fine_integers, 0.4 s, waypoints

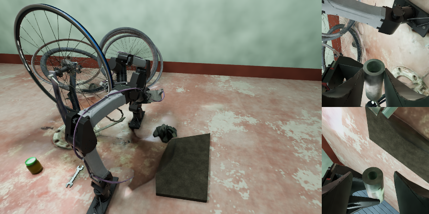R -31 -89 331, -18 65 -74, -3 -75 -66, 56. L -83 -92 337, -2 -85 -53, -16 53 -84, 26. Camera -335 727 817, 12 -83 -54, -99 -15 0
-3139,-8914,33096,-24155,-483,2268,5646,-8262,-9203,33689,1984,-26635,14727,2575

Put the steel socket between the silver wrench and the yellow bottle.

-2911,-9896,34156,-24177,-479,2276,5770,-8159,-7550,34576,2050,-26641,14697,0
